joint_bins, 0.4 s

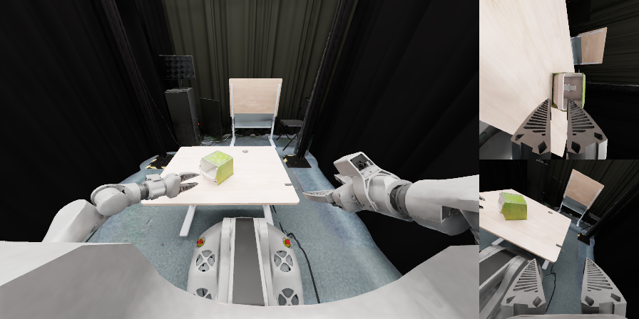R joints -138 -61 64 -168 113 -62 -56, 112 -262 214, 78 2 -63, 31 -88 36, 119. L joints 101 34 -19 -106 -133 40 34, 295 249 84, 75 -51 -42, 35 -24 91, 42. Base. Camera -238 24 554, 84 0 -55, 0 -100 0

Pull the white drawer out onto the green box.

128 128 128 128 128 128 128 252 117 133 134 143 128 136 124 88 128 128 128
